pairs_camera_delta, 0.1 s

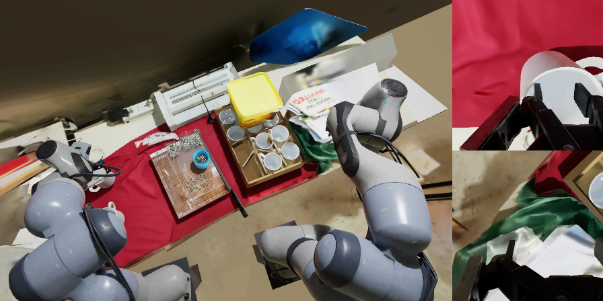R 442 -46 999, 1 35 94, -93 -35 14, 88. L -555 115 1131, 2 35 94, -81 56 -19, 43. Camera 1200, 0 -35 -94

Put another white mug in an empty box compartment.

R: position x=+0 y=+0 z=+0 | L: position x=+69 y=-29 z=-64 rotation rx=-0.3 ry=-2.0 rz=-2.5 grip=+40
